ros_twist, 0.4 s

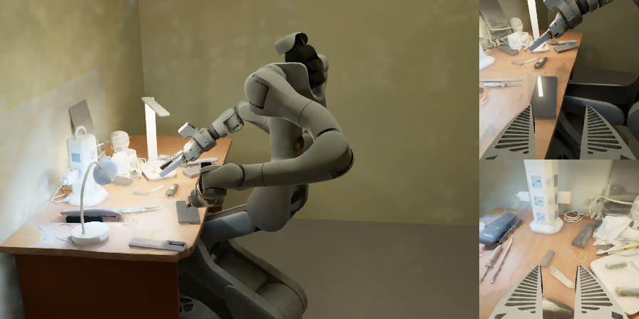R 261 -7 84, 67 45 -59, 56 -83 0, 65. L -54 198 92, 50 -64 -58, -79 -62 0, 93. Base. Camera -890 1518 818, 44 -83 -34, -88 -47 0

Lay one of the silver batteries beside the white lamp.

right_twist: {linear: {x: 0.024, y: -0.116, z: 0.007}, angular: {x: 0.00, y: -0.03, z: -0.05}}
right_gripper: {position: 0.067}
left_twist: {linear: {x: 0.000, y: 0.000, z: 0.000}, angular: {x: 0.00, y: 0.00, z: 0.00}}
left_gripper: {position: 0.094}
cmd_vel: {linear: {x: 0.000, y: 0.000}, angular: {z: 0.000}}
